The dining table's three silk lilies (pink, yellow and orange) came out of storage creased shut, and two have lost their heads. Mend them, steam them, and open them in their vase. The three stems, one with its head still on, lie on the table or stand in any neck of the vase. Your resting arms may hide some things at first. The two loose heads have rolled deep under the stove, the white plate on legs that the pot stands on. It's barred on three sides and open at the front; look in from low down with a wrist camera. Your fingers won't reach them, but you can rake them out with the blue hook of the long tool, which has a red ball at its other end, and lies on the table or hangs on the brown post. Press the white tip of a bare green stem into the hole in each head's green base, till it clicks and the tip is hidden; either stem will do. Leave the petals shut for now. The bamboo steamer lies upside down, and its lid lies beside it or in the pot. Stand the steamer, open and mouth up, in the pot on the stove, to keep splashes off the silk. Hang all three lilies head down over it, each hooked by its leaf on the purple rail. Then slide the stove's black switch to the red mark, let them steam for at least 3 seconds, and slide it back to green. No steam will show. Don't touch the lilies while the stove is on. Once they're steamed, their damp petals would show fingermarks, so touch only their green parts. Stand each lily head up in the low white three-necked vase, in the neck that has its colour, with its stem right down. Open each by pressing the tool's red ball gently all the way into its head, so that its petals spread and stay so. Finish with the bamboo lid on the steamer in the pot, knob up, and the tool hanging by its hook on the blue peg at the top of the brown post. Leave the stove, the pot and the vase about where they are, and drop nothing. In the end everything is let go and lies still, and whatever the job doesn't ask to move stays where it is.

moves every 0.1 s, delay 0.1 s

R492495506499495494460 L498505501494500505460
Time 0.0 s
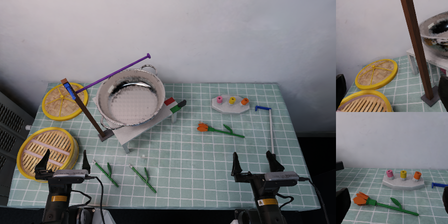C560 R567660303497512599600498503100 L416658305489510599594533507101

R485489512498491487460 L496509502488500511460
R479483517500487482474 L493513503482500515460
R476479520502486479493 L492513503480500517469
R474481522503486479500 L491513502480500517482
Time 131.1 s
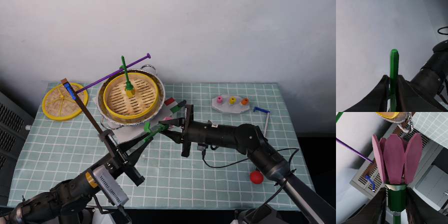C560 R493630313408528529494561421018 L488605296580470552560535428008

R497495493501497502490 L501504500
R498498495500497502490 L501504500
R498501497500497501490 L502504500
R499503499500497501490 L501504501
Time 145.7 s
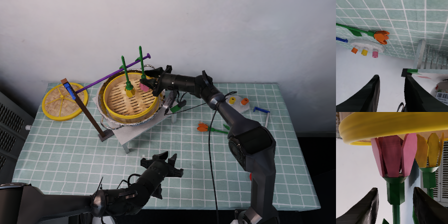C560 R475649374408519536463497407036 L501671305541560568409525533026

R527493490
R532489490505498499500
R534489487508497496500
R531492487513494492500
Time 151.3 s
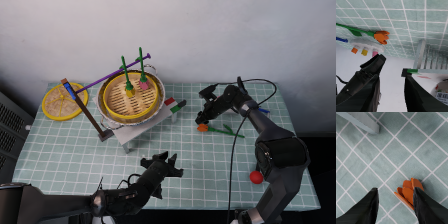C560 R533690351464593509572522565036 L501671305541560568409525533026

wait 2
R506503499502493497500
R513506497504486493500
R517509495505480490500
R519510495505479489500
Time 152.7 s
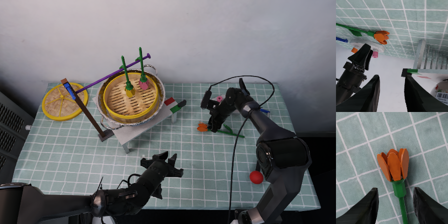C560 R545695347482598505536502593036 L501671305541560568409525533026

R507503498500492496500
R508503498500490496500
R509504497501490495500
R508504498501491496500
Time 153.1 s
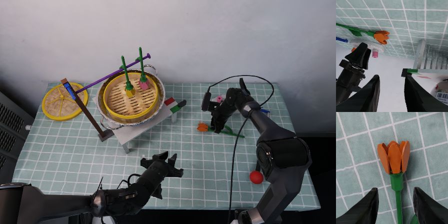C560 R547695347486599504527500596036 L501671305541560568409525533026

R505503499500494497500
R502502500500497499500
hold
hold
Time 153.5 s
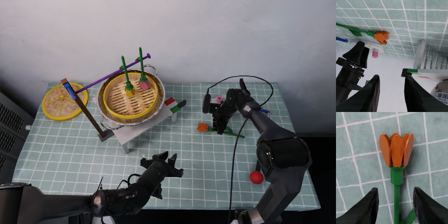C560 R549696346488599504521499598036 L501671305541560568409525533026

hold
R499510501
R498520502
R498519501
R496520502500501500500
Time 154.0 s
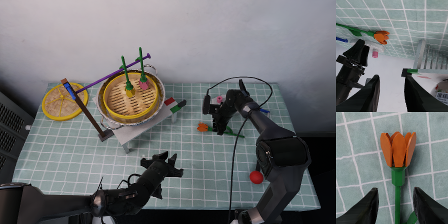C560 R549698346489599503520500598036 L501671305541560568409525533026

R495519503
R495519503
R495515502
R495513502
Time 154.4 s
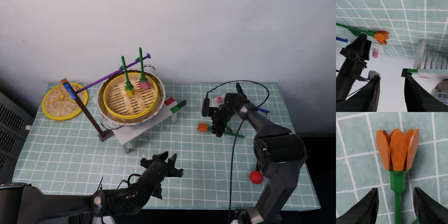C560 R550703346489599503521500598036 L501671305541560568409525533026

R494512502
R494512502
R494513501
R494513501
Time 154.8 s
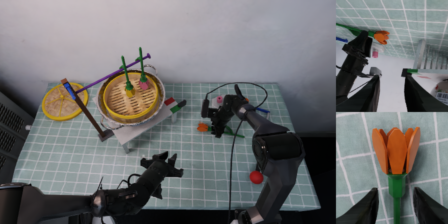C560 R550706347489599503521499598036 L501671305541560568409525533026

R494512501
R494509501
R494506501
R494505501
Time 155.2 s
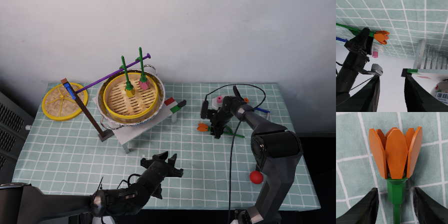C560 R549709347489599503522500598036 L501671305541560568409525533026

R495504500
R495504500
R495504500
R496503500
R497502500
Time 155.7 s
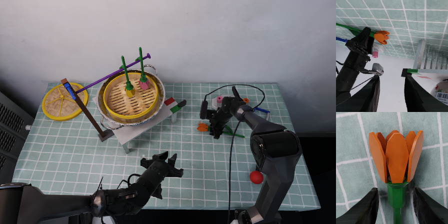C560 R548709347489599503522499598036 L501671305541560568409525533026

hold
hold
hold
hold
R500500500500501500464
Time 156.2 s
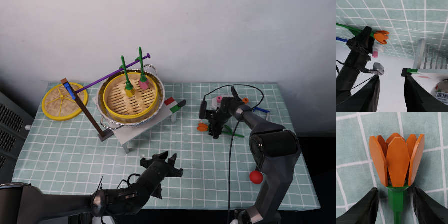C560 R548710347489599503522499598036 L501671305541560568409525533026

R500500500500501500464
R500500500500501500479
R500500500500501500482
R500500500500501500482
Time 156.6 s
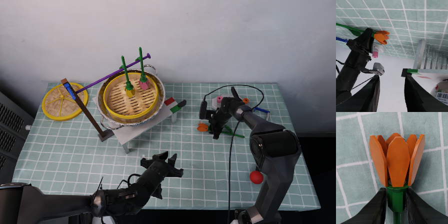C560 R548710347489599503522499598018 L501671305541560568409525533026

R500500500500500500482
R499477499500503500490
R499455498500506501490
R493452498500513503490
R487458498500517505490
R484471497500521506490
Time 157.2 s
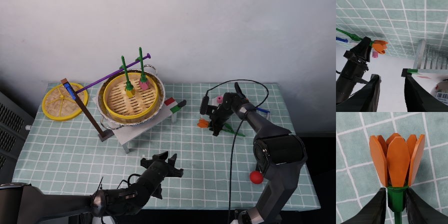C560 R546700347487599505531499595018 L501671305541560568409525533026

R481476497500523508490
R481478497500524508490
R481479496500524508490
R481480495500523508490
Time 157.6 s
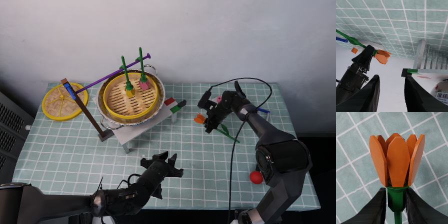C560 R540693346482598508553503584018 L501671305541560568409525533026

R481480497501523508490
R481479499501524508490
R481479500501524508490
R481479499501524508490
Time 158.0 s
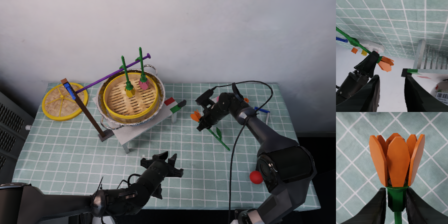C560 R534689344478597513573508568018 L501671305541560568409525533026

R481479499502524508490
R481479499502524508490
R482478500502524508490
R483478501502524508490
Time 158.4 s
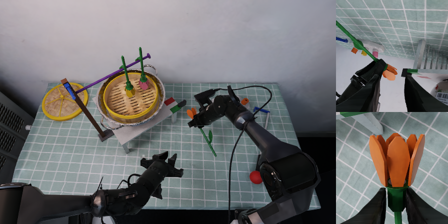C560 R527684343474595519588515545018 L501671305541560568409525533026

R484479501502524507490
R484479500502524507490
R484479500502524507490
R484478501502524507490
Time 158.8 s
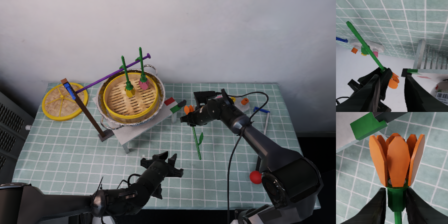C560 R521679342474593526596521520018 L501671305541560568409525533026

R483477502502524508490
R483474503503524508490
R482473504504524508490
R488477505504516506490
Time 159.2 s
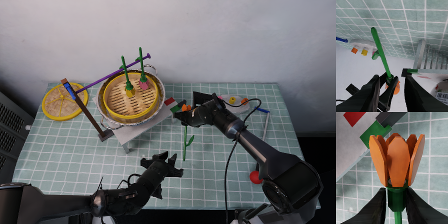C560 R515675341476592532596528493018 L501671305541560568409525533026

R495483505504508503490
R500487505504502501490
R501489505504500500490
R501489505504500501490
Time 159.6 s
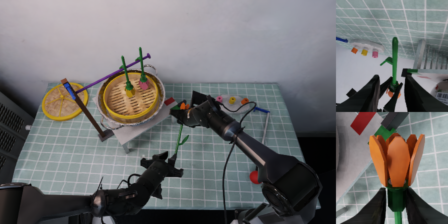C560 R512673341477591535594531483018 L501671305541560568409525533026

R501489505504500501490
R500490504503500501490
R500494503
R500497502
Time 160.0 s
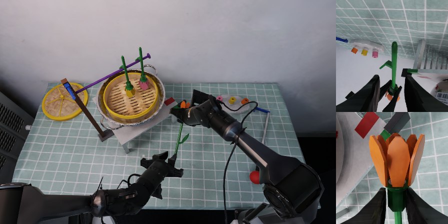C560 R512671341476590537594531484018 L501671305541560568409525533026

hold
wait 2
L503508505502499499500
L506515509504498498500
L506517510504498498500
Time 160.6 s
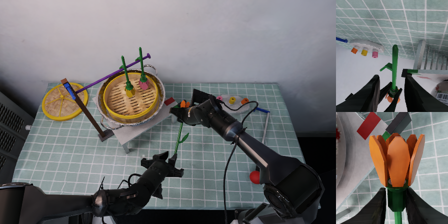C560 R512670342476590538594532484018 L502672306541559569409526533026

L504515511503499499500
L502512512
L502511511
L502510509
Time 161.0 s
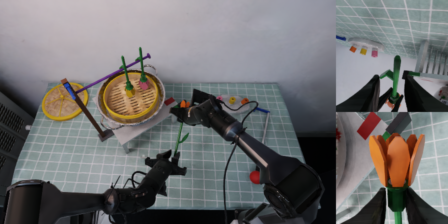C560 R512670342476589538594532484018 L504676309541556572409526532026

L503509507
L503506505
L503505505
L504504506
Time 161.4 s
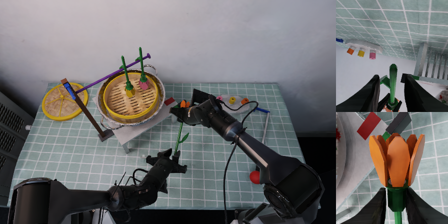C560 R512670342476589538594532484018 L505679311541557572409525532026

L504504506
L504502504
L503501502
L502500502
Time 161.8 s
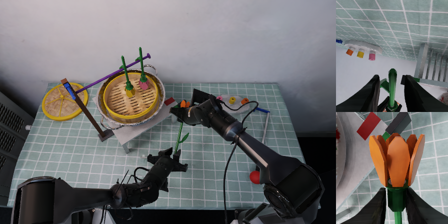C560 R512670342476589538594532484018 L505680312541557572409525532026

hold
L501500501500501499473
L501500501500501499473
L501500500500500499488
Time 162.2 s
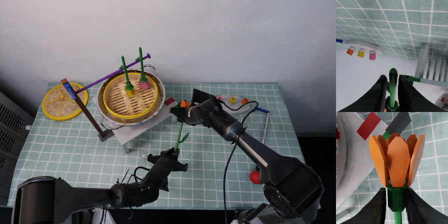C560 R512670342476589538594532484018 L506680312541557571409525532010

L500501500500500500493
L500501500500500500493
L500501500500500500493
hold
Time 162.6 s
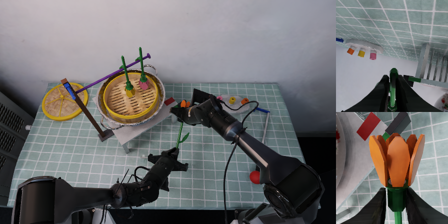C560 R513670342476589538594532484018 L506680312542556571409526532007

hold
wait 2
R499500500500500500520
R499500500500500500520
R499500499500500500515
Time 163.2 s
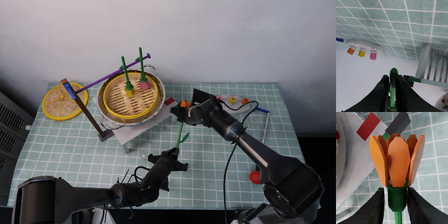C560 R513670342476589538594532484029 L506680313542556571409526532007

hold
hold
hold
hold
hold
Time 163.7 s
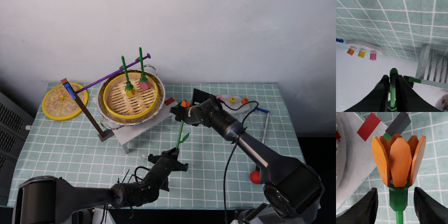C560 R513670342476589538593532484037 L506680312541557571409526532007

hold
R505487495
R509474489
R508476489
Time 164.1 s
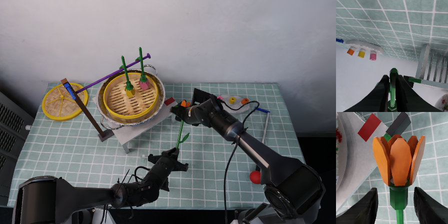C560 R513668342476589538593532484037 L506680312541557571409526532007

R512481494497504500506
R516487499495508501506
R521498509492514503500 L497490502500496496493
R523507518491518505500 L494481503500492492493
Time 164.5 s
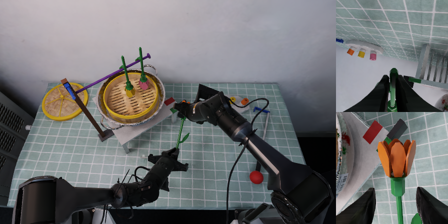C560 R516661341476589539592533480042 L506680312541557571409526532007

R522515523490520506500 L491474504499488488493
R521520524489521506500 L489471505499485485493
R521521524488521506500 L489470504498485484493
R521520525488521507500 L490469503498485484493
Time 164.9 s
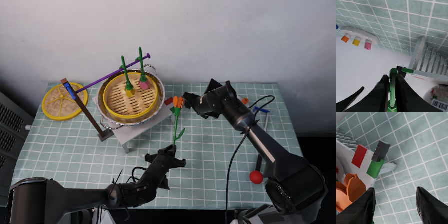C560 R523663349479590537583537458042 L503674314539553575409535522007

R521520525488521507500 L490469503497485484493
R521520524489521507500 L489471503497485484493
R521520524489521507500 L488473502497485484493
R521520524489521507500 L488474502497485484493
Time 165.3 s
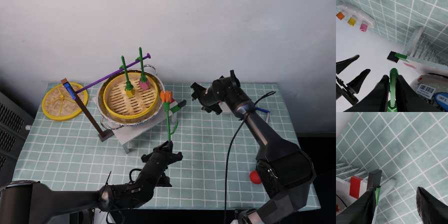C560 R530669358480592534567538437042 L499667315535550579413549508007

R514515514491514505500 L487474502496485483493
R507510504493508503500 L487475502496486483493
R502506498495503501500 L487476502495486484493
R501504497496501501500 L488477503495486484493
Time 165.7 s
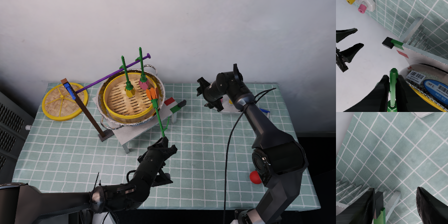C560 R534672364481593531555537425042 L495660316530548582421561493007

R501505497497500500500 L487478503495486484493
R501506497497500500500 L486479504495486483493
R501505497 L486479504495486483493
R501503498 L486479505495486483493
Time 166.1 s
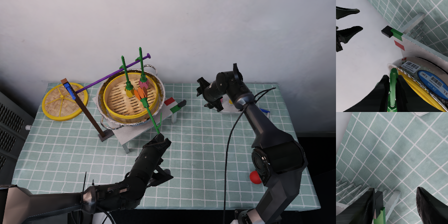C560 R534672363481593530555536424042 L492655316527548583433571480007

R501502498 L486480505495486484493
L486481505495486484493
L487481505495486483493
L487481506495486483493
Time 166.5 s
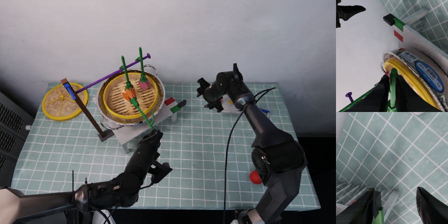C560 R534673363481594529554535424042 L487650318522549584448579468007

L487481506495486483493
L487481505495486483493
L488481506495486483493
L488481506496487482493
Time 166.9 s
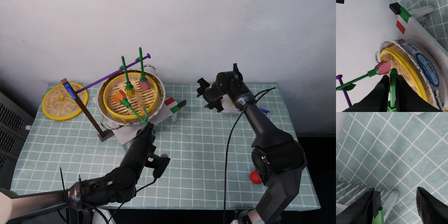C560 R534673363481594529555535424042 L484645320518550584466584457007

L488481507496487482493
L488481506496487482493
L488480506496487482493
L488480506496487482493
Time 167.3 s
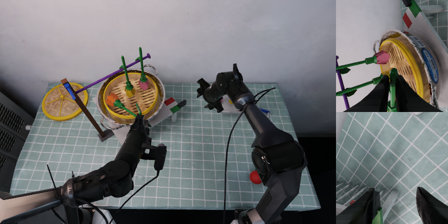C560 R534673363481594529555535424042 L480640323514552584489586450007

L488480507497488482493
L488480506497488482493
L489480506497488482493
L489480505497488482493
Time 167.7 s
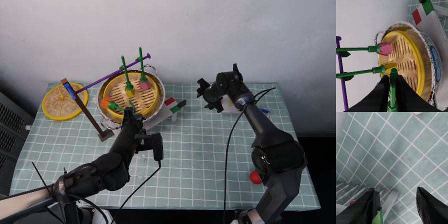C560 R534673363481594529555535424042 L476635325512552584507584447007

L488480505497488481493
L488480505497488481493
L492485503498492486493
L494486502499493487493
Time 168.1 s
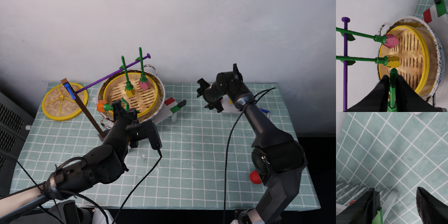C560 R534673363481594529555535424042 L472631327510553584527580446007

L494486501499493488493
L494486502499493488493
L495488501499495490493
L496488501499495490493
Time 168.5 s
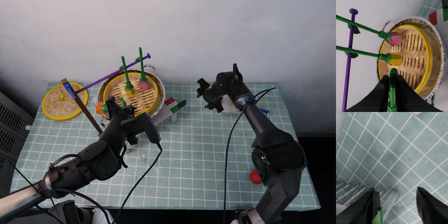C560 R534673363481594529555535424042 L470628328509554584538576447007

L496488501499495489493
L496487501499494488493
L495487501499494488493
L497489501499496491493
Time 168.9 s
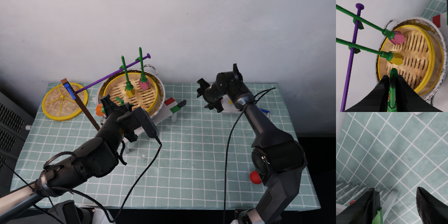C560 R534673363481594529555535424042 L469626329508554584546572449007

L499491500500497494493
L500493499500499495493
L500494499500499496493
L501494499500499496493
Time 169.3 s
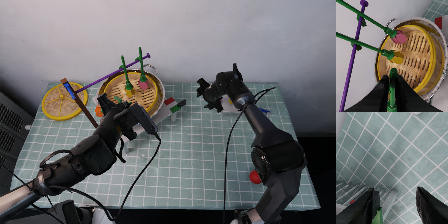C560 R534673363481594529555535424042 L468625329508554583550570449007

L501494499501500496493
L501495499
L501497499
L501498500
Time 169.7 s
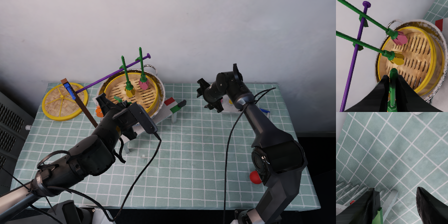C560 R534673363481594529555535424042 L468624329509554584552569450007

L501498500
hold
hold
hold
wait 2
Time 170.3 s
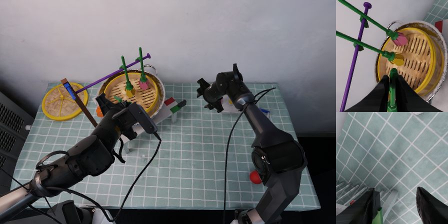C560 R534673363481594529555535424042 L468624329509554584553569450007

L497496502499497495493
L494491504498493490493
L492488506497491486493
L492488506497490485493
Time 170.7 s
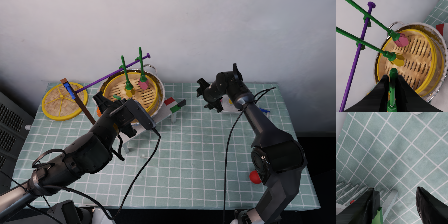C560 R534673363481594529555535424042 L467622330510554584559564452007

L492489506497490485493
L493490506497490485493
L493491507497490485493
L493492507497490485493
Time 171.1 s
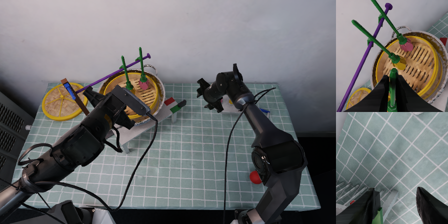C560 R534673363481594529555535424042 L465616332511554584575551458007

L495492508497490485493
L496493509497491485493
L498493511497491485493
L499494512497492485493
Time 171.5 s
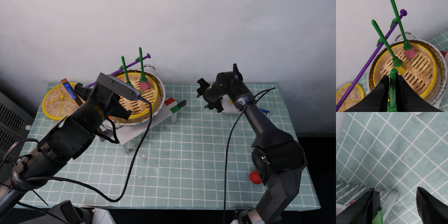C560 R534673363481594529555535424042 L462611334511553584587535466007

L500494513497492484493
L501494514497492484493
L501493515497492484493
L501493515498493484493
